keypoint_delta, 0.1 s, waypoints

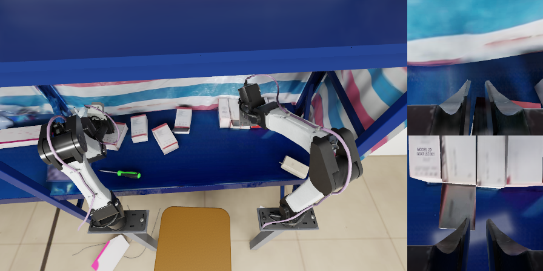R 168 722 565, 0 72 69, 100 -1 2, 19. L -435 787 625, 2 18 98, 100 2 -2, 16. Camera 848, -1 83 56, 100 1 0

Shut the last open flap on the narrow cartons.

R464524507498488511489491511 L499524502477471505509472503
